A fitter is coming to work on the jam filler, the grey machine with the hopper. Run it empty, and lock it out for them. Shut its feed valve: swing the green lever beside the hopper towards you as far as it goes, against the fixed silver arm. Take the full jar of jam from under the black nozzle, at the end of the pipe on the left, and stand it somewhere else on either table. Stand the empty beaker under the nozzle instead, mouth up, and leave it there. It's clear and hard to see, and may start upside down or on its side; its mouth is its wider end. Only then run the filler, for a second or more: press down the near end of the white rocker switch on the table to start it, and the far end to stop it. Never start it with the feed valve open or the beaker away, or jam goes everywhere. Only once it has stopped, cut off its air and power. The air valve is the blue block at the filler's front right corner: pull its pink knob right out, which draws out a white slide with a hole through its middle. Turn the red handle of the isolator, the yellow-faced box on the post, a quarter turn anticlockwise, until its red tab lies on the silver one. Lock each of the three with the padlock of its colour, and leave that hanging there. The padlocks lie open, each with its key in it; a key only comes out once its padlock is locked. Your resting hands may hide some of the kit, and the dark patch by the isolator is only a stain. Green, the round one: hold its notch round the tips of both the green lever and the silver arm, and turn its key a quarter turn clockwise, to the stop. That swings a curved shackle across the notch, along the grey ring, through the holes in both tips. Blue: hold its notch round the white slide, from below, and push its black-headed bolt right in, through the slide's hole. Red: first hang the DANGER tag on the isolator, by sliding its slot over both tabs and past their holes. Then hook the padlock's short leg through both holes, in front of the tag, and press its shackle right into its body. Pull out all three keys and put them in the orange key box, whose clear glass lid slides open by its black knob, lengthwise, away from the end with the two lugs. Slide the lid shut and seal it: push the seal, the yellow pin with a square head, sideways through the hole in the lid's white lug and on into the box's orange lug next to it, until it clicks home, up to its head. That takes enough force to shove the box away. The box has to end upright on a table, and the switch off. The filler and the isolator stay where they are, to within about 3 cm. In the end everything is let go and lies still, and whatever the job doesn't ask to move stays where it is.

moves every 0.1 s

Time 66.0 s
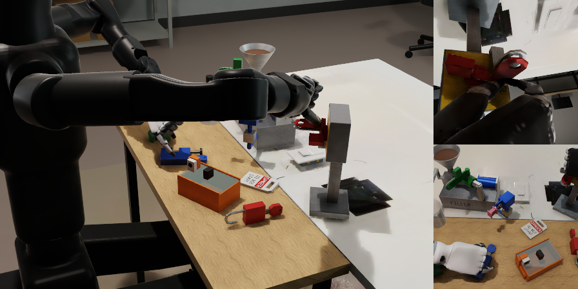C529 R558644533566570526476487596000e509591452 L472682576550587503506500400089e415611638

R500511498
R500509498
R500507497
R500507497
R500507498
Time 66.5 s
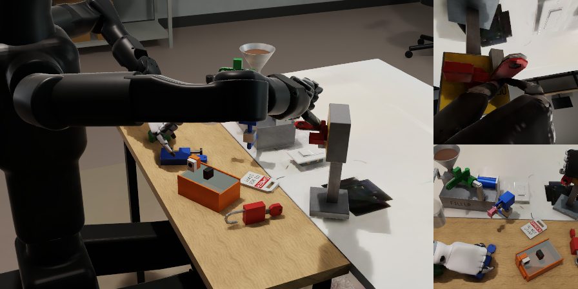C529 R558645533566570526476487596000e509592452 L472682576550587503506500400089e415611638

R500507498
R500505498
R500504498
R500503498
R500503499
R500503499
R500503499
R500503499
R500503499
R500503499
R500503499
R500503499
R500502499
R500492499 L505509500
R500482499 L510518500
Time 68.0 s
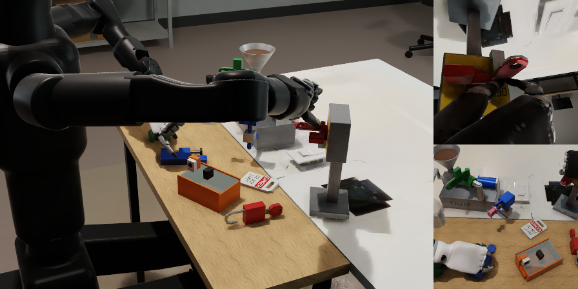C529 R558645533566571525475489596000e509592452 L474683576550586504506501400089e416612638

R495480500501500500500 L510520500
R491478504503500499500 L507518499
R482481507503499499500 L506513499
R477483508503499498500 L505511499
R477485507 L503509500
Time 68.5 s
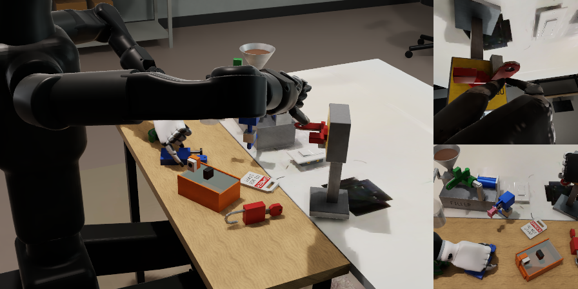C529 R550643533566572524476490597000e508589449 L478690576550587504506501400089e420616635

R485487506 L501506500e505499497
R489486506 L500503500499499500460e505497498
R490487506 L499502499499499500460
R489487506 L499501498499500500460
R491487506 L499501499500500501460
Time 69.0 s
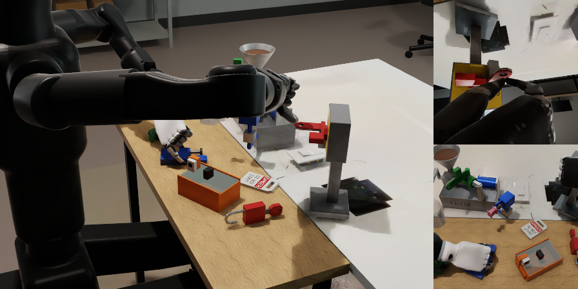C529 R545643533566572524475490596000e507588448 L478691577551586504506501400062e421616635

R492487506 L499501499500500501460
R493487506 L500501499499500500460
R493488505
R494488505
R496489505
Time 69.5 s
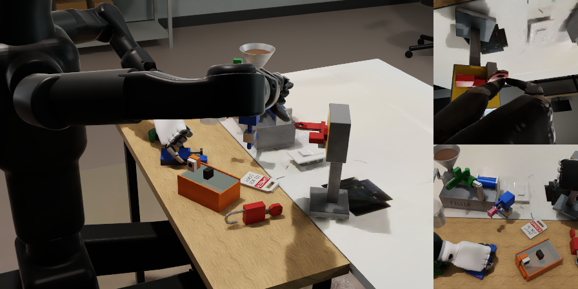C529 R541642534566572524475490596000e507587447 L478691577551586503506500400062e421616635

R499489505
R500489504
R500489504
R500489504
R500489505
R499492504
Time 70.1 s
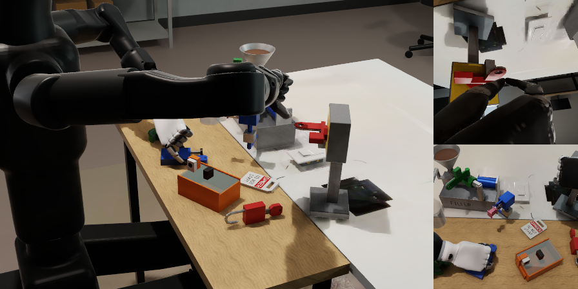C529 R541640535566571525475489596000e507587447 L478691577551586503506500400062e421616635

R499495502
R500498501
hold
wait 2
R490502498499496503534 L499489500
R480504496498492505534 L500478500
